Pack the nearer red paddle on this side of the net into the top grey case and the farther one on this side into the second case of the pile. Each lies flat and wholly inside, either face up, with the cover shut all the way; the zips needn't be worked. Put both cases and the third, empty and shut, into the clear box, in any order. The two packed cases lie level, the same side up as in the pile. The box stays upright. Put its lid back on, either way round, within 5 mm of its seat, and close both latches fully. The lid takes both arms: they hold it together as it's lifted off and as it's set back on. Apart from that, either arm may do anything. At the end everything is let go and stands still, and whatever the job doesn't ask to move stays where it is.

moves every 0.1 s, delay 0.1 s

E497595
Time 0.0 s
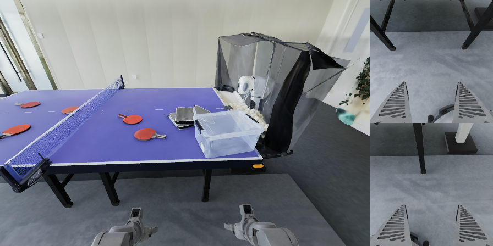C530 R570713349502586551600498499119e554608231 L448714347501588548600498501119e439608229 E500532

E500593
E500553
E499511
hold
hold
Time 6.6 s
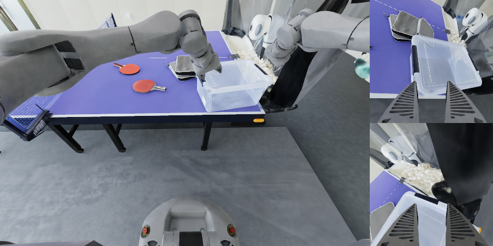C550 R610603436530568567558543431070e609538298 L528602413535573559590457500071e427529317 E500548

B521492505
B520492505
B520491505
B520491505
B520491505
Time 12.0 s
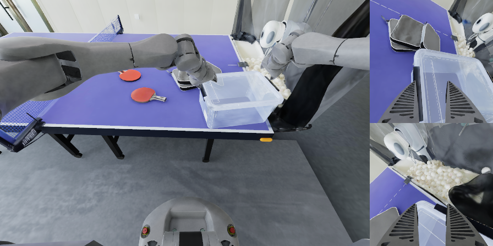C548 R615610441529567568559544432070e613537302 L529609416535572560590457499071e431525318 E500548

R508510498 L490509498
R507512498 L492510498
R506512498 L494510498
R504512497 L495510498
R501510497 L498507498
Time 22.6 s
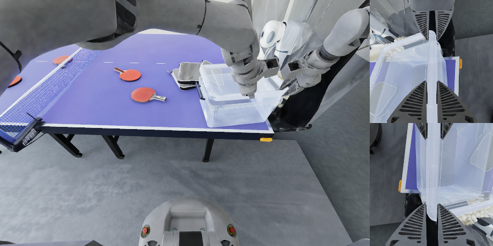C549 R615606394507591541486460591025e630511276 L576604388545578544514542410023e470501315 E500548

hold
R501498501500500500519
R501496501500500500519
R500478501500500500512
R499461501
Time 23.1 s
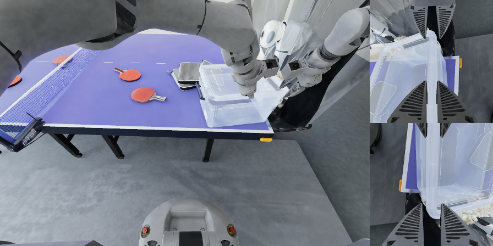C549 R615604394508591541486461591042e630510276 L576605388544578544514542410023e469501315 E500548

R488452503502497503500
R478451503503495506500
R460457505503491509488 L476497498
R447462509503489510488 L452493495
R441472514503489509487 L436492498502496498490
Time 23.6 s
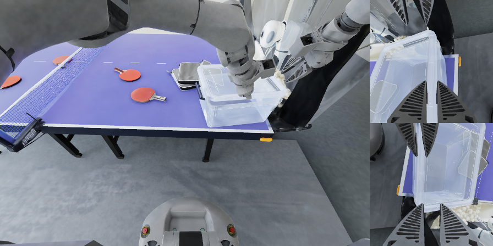C549 R604584394497590543481457588034e630506274 L570604387544578544513542410023e463500315 E500548

R441479519503489508494 L433492502505493497490e427502504
R441489523503489507489 L431498504507490496490e428515501
R441494526503490505493 L428505505508488496490
R441499528503489504491 L428510502508486496490
R440501529503489504495e480507536 L431510500508485495490
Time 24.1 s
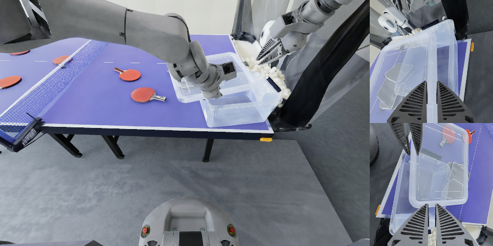C549 R575574406477585547472448581015e625503284 L536602389540569560529553420023e431503315 E500548

R443504528502489504500e479512536 L433512498508484494490e446538485
R448511526501488503500 L433514497508484494490e449544482
R455510521502489503500 L430521494507483494490
R460507517502491503500 L431522491507483494490
R472505511501494502500 L434520490506483494490
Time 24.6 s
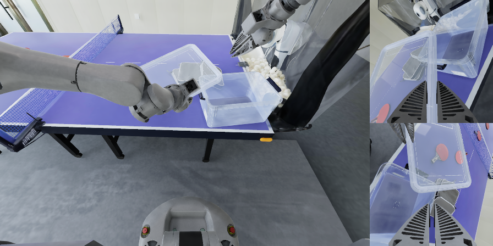C549 R551573419464581546461442571010e615506298 L502607389526554580553561441023e407520306 E500548

R481503506501496502500 L436521488505483493490e466540468
R489501502 L440520487504485494490e463552455
R493500501 L441527482501485495490
R495499501 L437540473497485496490
R495499500 L435546468496485495490
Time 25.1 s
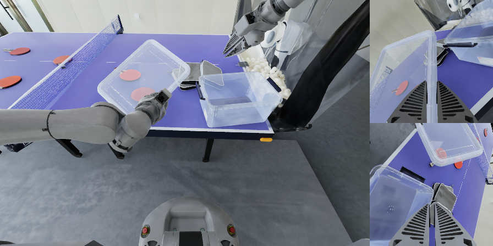C549 R546575421461580546459441569010e612507302 L473609387508541591573560467023e391539287 E500548

R495499500 L435545465495485495490
R495499500 L437538467495485495490e484516447
R496499500 L438540463492486495490
R498500500 L438543459490486495490
L437532464491486496490e491479468
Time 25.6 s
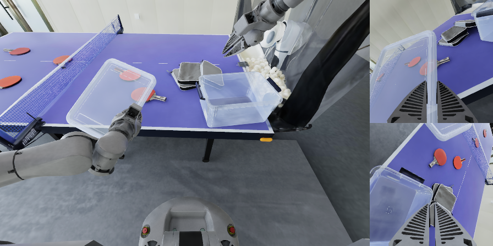C549 R545574421460580546459440569010e612507302 L440620376489544589585551485023e383546263 E500548

L439536460489487496490e494470477
L440537458486487496490
L440532459486488497490
L435539450482487496490e494510440
L423545440478484496490e494522430
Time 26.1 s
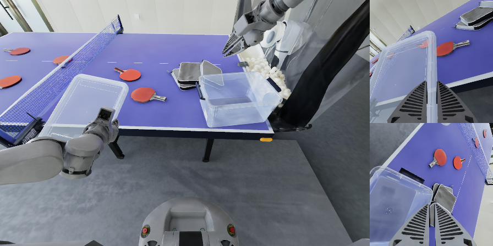C549 R544574421460580546459440569010e612507302 L416625367476553581589545497022e380535250 E500548

L412545434475482497490e496522433
L417542435476484497490e499514451
L446527455483490498490
L463516471488493498490
L477509483492495499490
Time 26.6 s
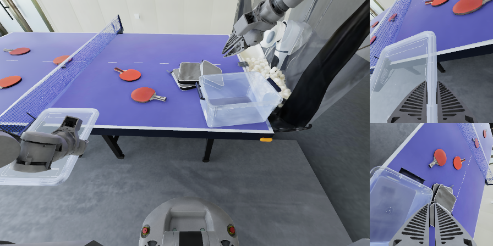C549 R544574421460580546459440569010e612507302 L382639344464577553591541503022e379541230 E500548

L486506489495497499490e501506498
L495502496e501507498
hold
hold
hold
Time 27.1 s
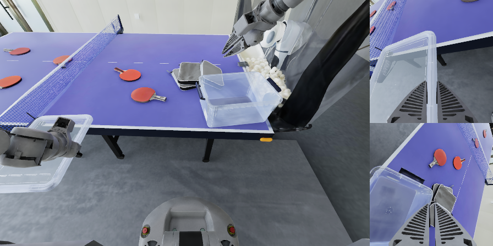C549 R544574421460580546459440569010e612507302 L378640341463579549592540504022e379541229 E500548

hold
B506500500
B511501499
B516501499
B520502499
B521503499
B522504499
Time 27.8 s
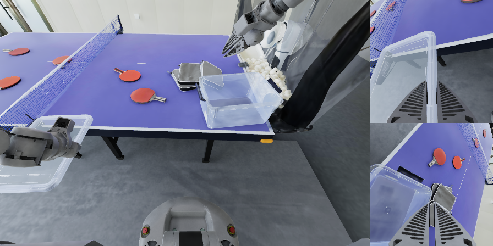C549 R546575419460580546459440569010e613508300 L380641339463579549592540504022e380542227 E500548

B522505499
B522505499
B522505499
B522505499
B522504499
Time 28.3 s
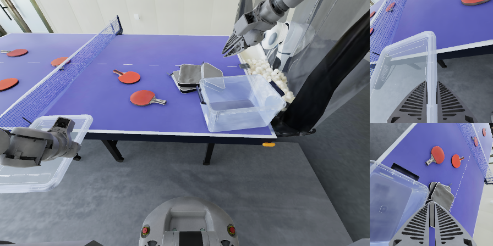C548 R544575423461580546460440569010e610508303 L377641344464579549592540503022e377542232 E500548

B522504499
B522504499
B522505499
B522505498
B522505498
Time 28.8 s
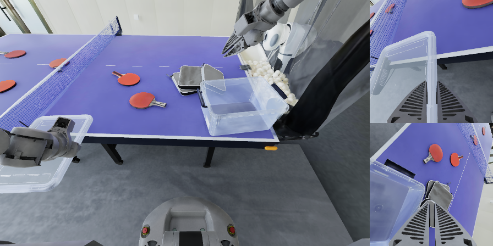C549 R547574421461580546460440570010e612507300 L379640344464579549592540502022e378541232 E500548

B522505499
B522505499
B522505499
B522504499
B522504499
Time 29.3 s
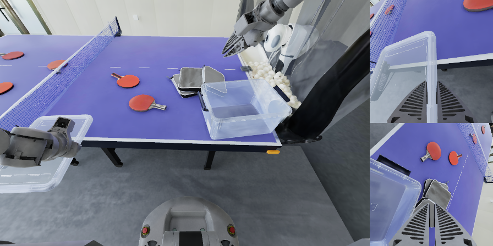C548 R544575424461580546459440569010e610508304 L377641345464579549592540503022e377543233 E500548

B522504498
B522505498
B522505499
B522505499
B522505499
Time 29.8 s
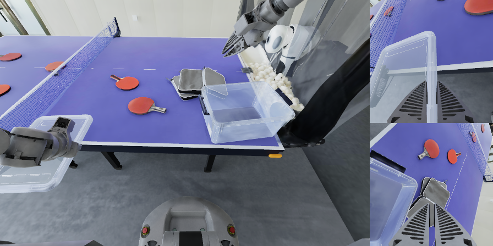C548 R547574421461580546460440569010e613508301 L380640343464579549592540503022e380542231 E500548

B522504498
B522504498
B522504499
B522505499
B522505499
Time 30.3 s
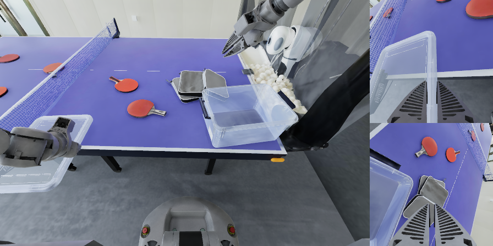C548 R547573422461580546459440569010e613507303 L380639343464579549592540503022e381541231 E500548

B522505499
B522505498
B522505498
B522505499
B522505499
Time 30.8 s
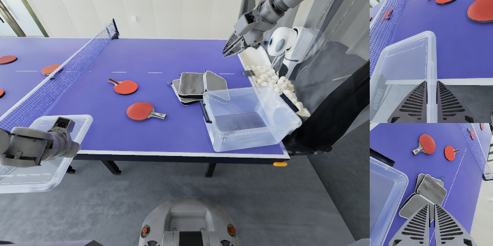C548 R545574424461580546459440569010e611507304 L378640345464579549592540503022e379541233 E500548

B522504499
B522504499
B522504499
B522505498
B522505498
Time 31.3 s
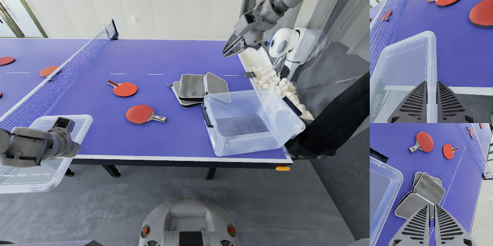C549 R546576420461580546460440569010e612509300 L379642342464579549592540503022e378543230 E500548

B522505498
B522505499
B522505499
B522504499
B522504499
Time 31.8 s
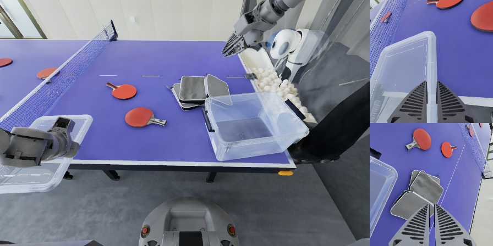C548 R547574421461580546460440570010e612507301 L379640345464579549592540502022e378542233 E500548

B522504499
B522505498
B522505498
B522505499
B522505499
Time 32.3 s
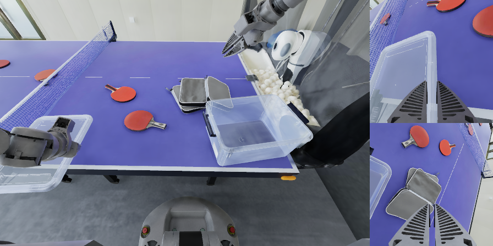C549 R542577418461580546460440569010e608510298 L375643340464579549592540503022e374544228 E500548

B522505499
B522505499
B521505498
B521504498
B521504498
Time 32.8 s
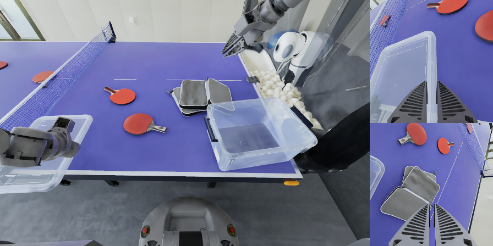C549 R544575419461580546459440569010e610508299 L377641340464579549592540503022e377543228 E500548

B522504499
B522505499
B522505499
B522505499
B522505499
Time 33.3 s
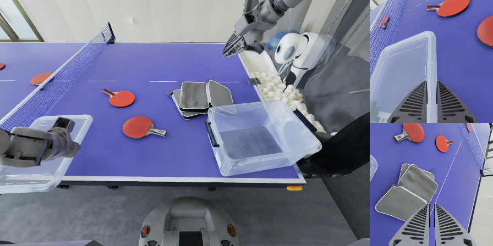C549 R543575422461580546459440569010e609509302 L376642342464579549592540503022e376543230 E500548

B522505498
B522504498
B522504499
B522504499
B522505499
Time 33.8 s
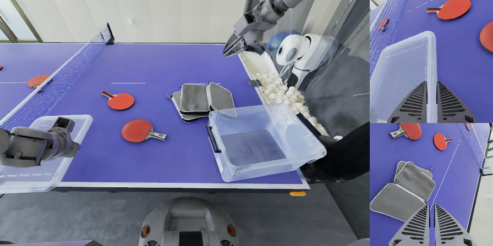C549 R546576421460580546459440569010e613509302 L379642342464579549592540503022e380543230 E500548

B522505499
B522505499
B522505498
B522505498
B522505499
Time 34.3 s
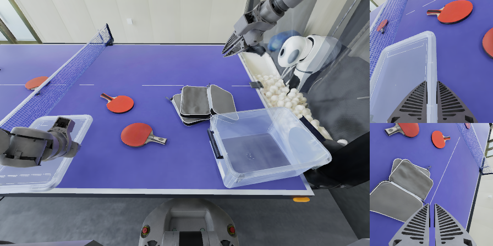C548 R543574423461580546459440569010e610507303 L376640344464579549592540503022e377541231 E500548

B522505499
B522504499
B522504499
B522504498
B522505498
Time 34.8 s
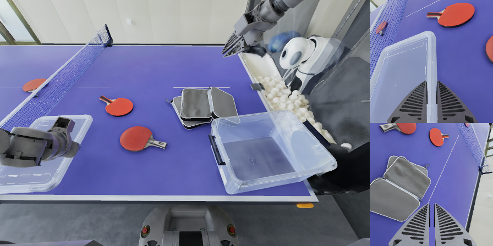C549 R545576421461580546460440569010e611510301 L378642342464579549592540503022e378544230 E500548

B517504499
B512503499
B507503499
hold
hold
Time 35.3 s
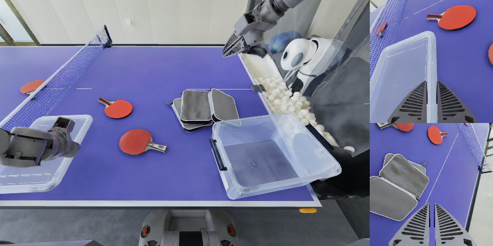C548 R544577421460580545459440569010e612510302 L378643340463579548592540504022e380544228 E500548

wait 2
R492508494499500500500 L502500500500501500490
R484517488498501501500 L504499500500502500490
R489513491 L502506500
R498504497 L500515500500499501490
L499527500
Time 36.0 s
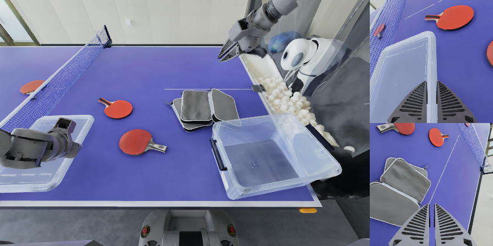C548 R540581418460580544459441570010e612510302 L379645340464580548592540503022e380545228 E500548

L498531505e503518508
L498526505e503520504
L499516507
L499510506
L500509504
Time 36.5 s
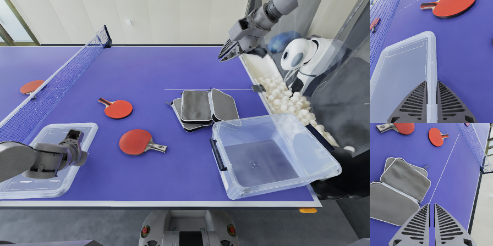C548 R540581418460580544460441570010e612510302 L379659339463579548591541503022e381551231 E500548

L500504503e502509499
L499500503e502507498
hold
hold
hold
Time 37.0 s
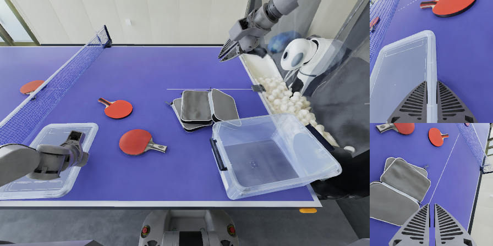C548 R540581418460580544460441570010e613511301 L379661340463579548591541504022e381553231 E500548

hold
R504506500 L500500501500500500508
R508511499499502500500
R518526497498504501500 L500495499500500500514
R526538496497505501500 L501491498499500500512
R536550495495507500500 L505477495499500500508
R539555494493508500500 L507462494e500499485
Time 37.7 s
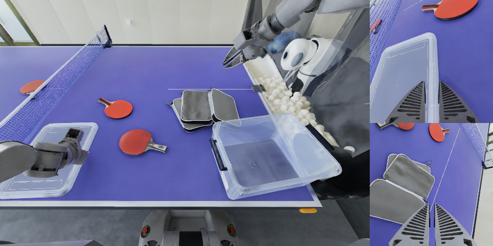C548 R548591417461581544465442574010e615515300 L378656341462579549591541505032e381553230 E500548

R543558494493509500500 L527471502501505497500e501502490
R542558493493509501500e507531496 L545484512502509493500
R540558491494509501500e507533494 L558490522504511491493
R544562489494509500500 L563491527505511492494
R542558490497508500500 L566491531506511492492
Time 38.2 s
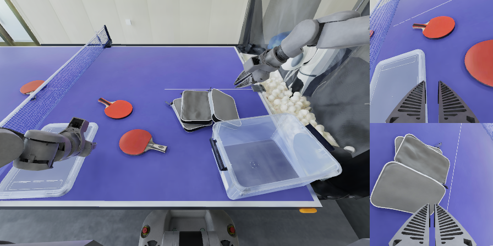C548 R570621415468585541479451585010e619527297 L399645347477579556594532494026e381553230 E500548

R539554490499508501500 L565487535506511491500
R533547489500507501500 L564487535506511492494e503513524
R528540490501505500500 L564485535507510492500e505519525
R518527492 L564483536507510492494
R512519493500501500500 L564483537507509492500
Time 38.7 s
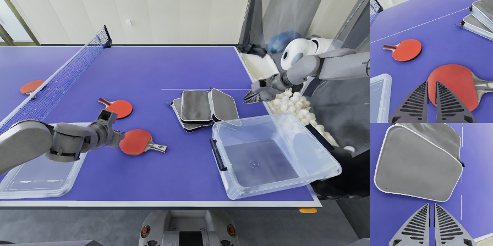C548 R584639412471584546489450586010e622536293 L428643360497577564595522479017e382557241 E500548

R505509497e502508495 L563481539507509492494
R503506497 L563481539507509492500
R501504497 L563482538507508493500e518530530
R501503498 L564483536507508493500e522531530
R500502499 L566485534506509492500
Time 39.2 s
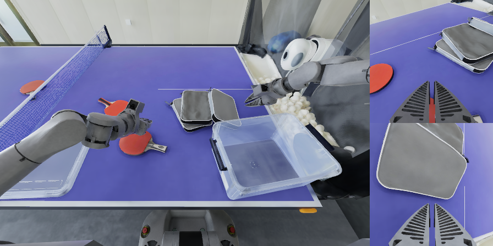C548 R587642411471584546490449586010e622538291 L459638376516569570593513466010e388568256 E500548

L565487532505509492500
L565485534505509492490
L565484534506509492490
L565484534506509492500e529515531
L565485533505509492500e532514530
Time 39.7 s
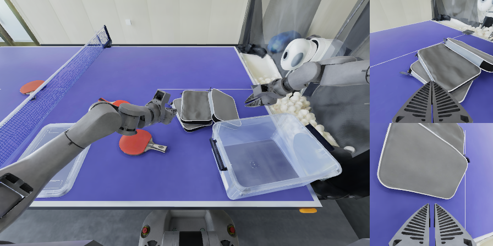C548 R587642411471584546490449586010e622538291 L494634393537559571586506450000e401578273 E500548

L566488530505509492500
L564487529505508492500
L553488525504507493500
L543488522504506494500
L528492515503504496500
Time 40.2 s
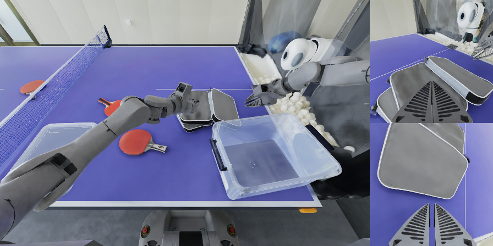C548 R587642411471584546490449586010e622538291 L520631405552550569580501439000e414581285 E500548

L519494509502502497500
L509497504
L505498501
L502499501
hold
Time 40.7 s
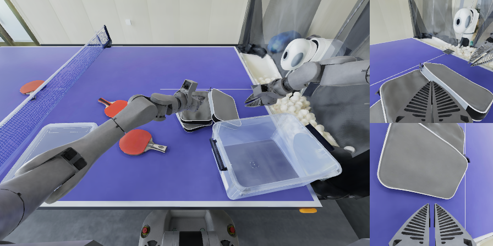C548 R587642411471584546490449586010e622538291 L526629408555547569578500437000e418581289 E500548

hold
hold
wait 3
R500507501 L502505502
R499514502 L504510504
R497529505 L507520509
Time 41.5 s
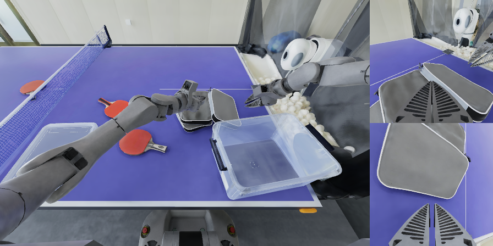C548 R587644411471584546490450586010e622540292 L527630409555547569578500437000e419581290 E500548

R495540507 L510527513
R493540503 L513524510
R493533500 L515517506
R491520500 L512509502
R490512500 L508505501
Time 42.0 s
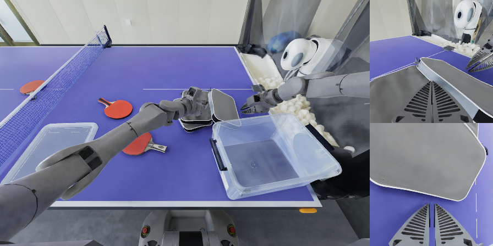C548 R585659413471584546489450586010e616548297 L532641412555547569578500437000e426583292 E500548

R489504502 L503502501
R489501502
R488499502
R489498503
R494497503
